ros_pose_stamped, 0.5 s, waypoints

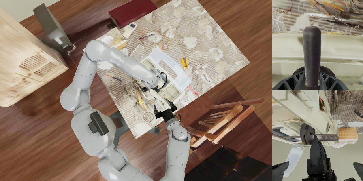R 403 -67 257, 14 87 -47, -99 16 -1, 77. L 438 59 196, 15 -3 -99, -16 99 -5, 15. Camera 216 -70 1213, 10 16 -98, 84 -55 0
right_pose: {position: {x: 0.4028, y: -0.0674, z: 0.2570}, orientation: {x: -0.557, y: 0.652, z: 0.332, w: 0.393}}
right_gripper: {position: 0.0766}
left_pose: {position: {x: 0.4380, y: 0.0587, z: 0.1957}, orientation: {x: -0.084, y: 0.994, z: -0.020, w: 0.073}}
left_gripper: {position: 0.0149}

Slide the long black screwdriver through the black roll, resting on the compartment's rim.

right_gripper: {position: 0.0775}
left_pose: {position: {x: 0.4388, y: 0.0592, z: 0.1948}, orientation: {x: -0.083, y: 0.994, z: -0.022, w: 0.070}}
left_gripper: {position: 0.0318}
